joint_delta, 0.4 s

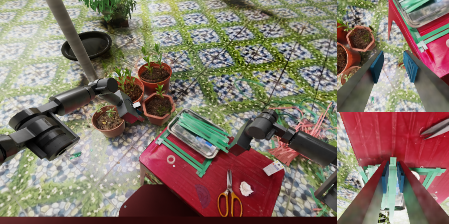R joints 138 -68 24 73 53 -76 -9, 382 -308 80, 7 9 -99, -80 60 0, 14. L joints -142 -101 133 -16 -54 48 55, 543 145 120, 19 -42 -89, -91 -41 0, 35. Torso joints 16. Base. Camera 60 -1 815, 59 0 -81, 0 -100 0

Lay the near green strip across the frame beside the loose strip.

R386397498569346459636495 L500500500500500500500501
